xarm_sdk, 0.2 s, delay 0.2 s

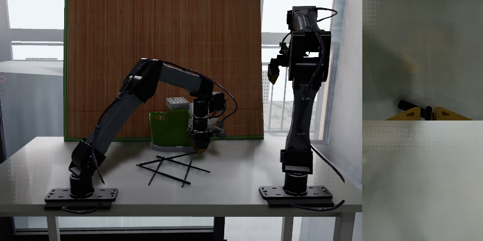R 272 -354 296, 44 2 -90, 0 -100 -2, 93. L 277 -47 41, 0 2 -100, -94 -34 -1, 5. Camera -950 37 483, 97 -1 -26, -2 -100 0
right.set_servo_cartesian([272.1, -354.2, 296.2, -178.5, -26.3, -0.6])
right.set_gripper_position(850)
left.set_servo_cartesian([276.7, -47.4, 41.2, -179.6, 1.0, -70.2])
left.set_gripper_position(48)

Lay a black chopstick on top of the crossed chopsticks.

right.set_servo_cartesian([271.9, -354.1, 296.2, -178.5, -26.3, -0.5])
left.set_servo_cartesian([270.2, -33.5, 22.9, -180.4, 4.6, -70.3])
left.set_gripper_position(0)
